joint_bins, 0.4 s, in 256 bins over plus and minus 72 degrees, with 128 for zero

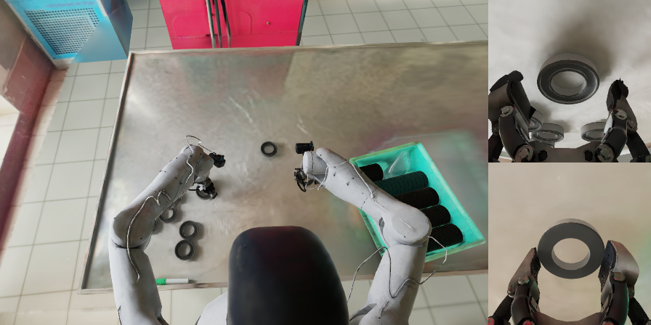R joints 9 -55 -16 -72 15 38 59, 556 -235 27, 24 -1 -97, -3 -100 1, 74. L joints -8 -70 20 -55 -10 -9 -72, 532 182 20, 0 0 -100, -66 -75 0, 93. Camera 72 38 1096, 47 -2 -88, -6 -100 -1

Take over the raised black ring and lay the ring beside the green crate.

126 128 128 129 128 127 127 199 129 128 128 128 128 128 130 126
